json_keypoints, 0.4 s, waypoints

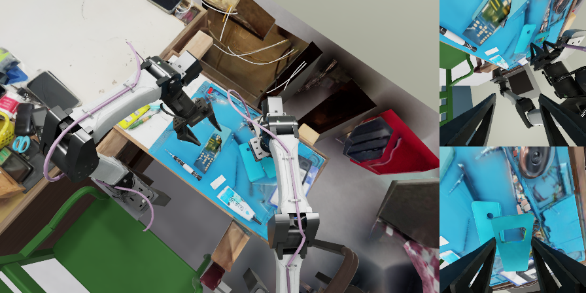R 370 30 45, -2 0 -100, 87 -49 -2, 53. L 263 174 194, -2 -76 -65, 89 -32 34, 66. Camera 112 7 963, 19 15 -97, 64 -77 0
{"right": {"points": [372.0, 29.2, 164.5, 337.8, 47.5, 45.2, 401.7, 11.6, 43.9]}, "left": {"points": [265.5, 265.2, 271.8, 301.3, 160.5, 208.4, 225.0, 187.7, 179.0]}}

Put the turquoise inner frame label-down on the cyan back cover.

{"right": {"points": [347.6, 60.9, 154.7, 313.9, 79.7, 35.7, 373.7, 43.1, 33.7]}, "left": {"points": [265.5, 265.2, 271.8, 301.4, 160.5, 208.4, 224.9, 187.7, 179.0]}}
